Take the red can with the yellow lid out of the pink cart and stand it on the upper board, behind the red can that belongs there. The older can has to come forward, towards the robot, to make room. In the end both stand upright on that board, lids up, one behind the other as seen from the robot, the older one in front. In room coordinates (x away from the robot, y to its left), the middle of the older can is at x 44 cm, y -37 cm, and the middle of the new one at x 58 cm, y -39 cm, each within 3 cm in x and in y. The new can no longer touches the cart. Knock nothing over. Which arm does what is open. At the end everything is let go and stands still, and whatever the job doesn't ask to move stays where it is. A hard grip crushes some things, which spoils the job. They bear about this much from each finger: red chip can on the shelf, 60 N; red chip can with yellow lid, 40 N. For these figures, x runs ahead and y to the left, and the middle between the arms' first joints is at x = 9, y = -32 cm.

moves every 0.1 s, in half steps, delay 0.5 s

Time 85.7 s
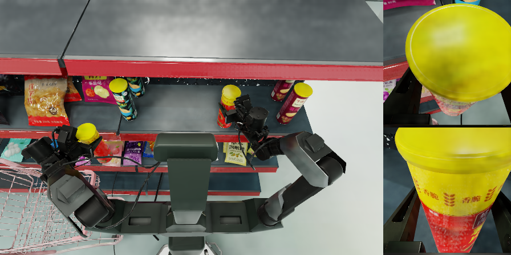C559 R538665384462518591592501538067 L412672350527540587596498471067

L565464522500526500490
L565470528500524500490
L565478532500522502490
L565480534500522502490
L565482536502520500490
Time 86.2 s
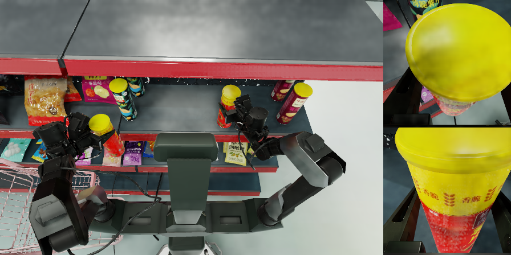C559 R538665384462518591592501538067 L426664353543541581589498454067

L565486540502516502490
L563490540500514502490
L565490540500512500490
L565492544502510502490
L563494542502510502490
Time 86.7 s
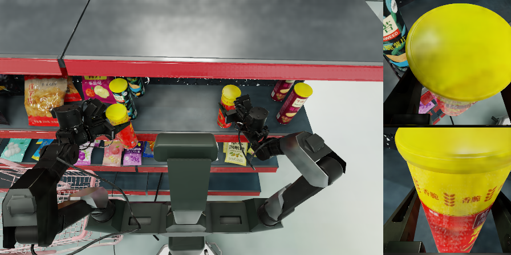C559 R538665384462518591592501538067 L442658360558541571578498438067

L565496542500508500490
L565498544500506502490
L563498544
L563500546
L565502546500502500490
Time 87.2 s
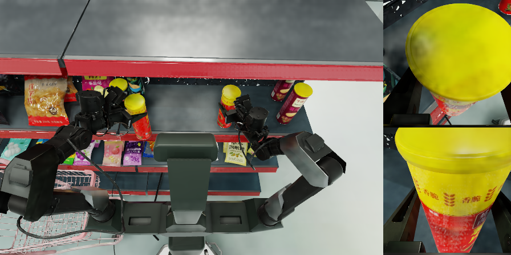C559 R538665384462518591592501538067 L458655370565541564570500429067

L565502544
L563506546
L563504546
L563506546
L563506546502498502490
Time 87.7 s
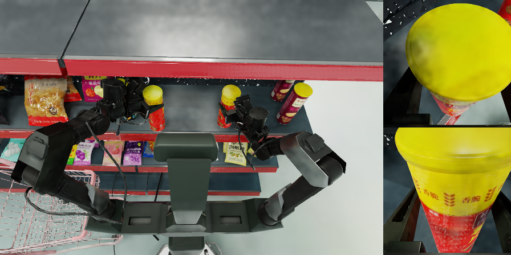C559 R538665384462518591592501538067 L474655379567541562568500427067

L563510546500496502490
L561510544
L561512546500496500490
L561512550502492500490
L561512546502494500490
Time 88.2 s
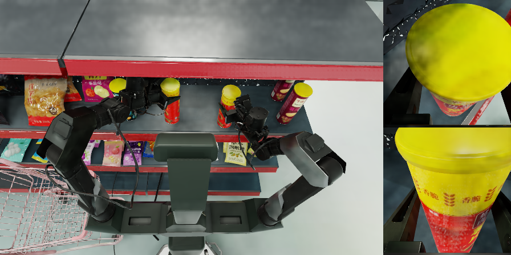C559 R538665384462518591592501538067 L488655390566541562568501427067

L559514547502494500490
L557514551502492500490
L557514551502492498490
L555516553
L551518555
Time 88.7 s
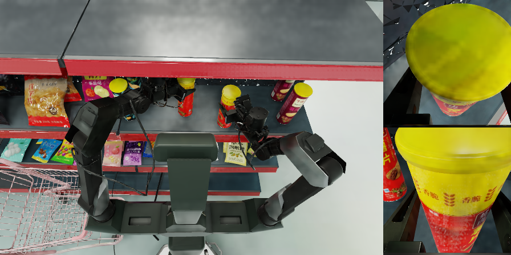C559 R538665384462518591592501538067 L503657400564541565571501430067

L539524549
L529532539
L517534524
L508530514
L502518508
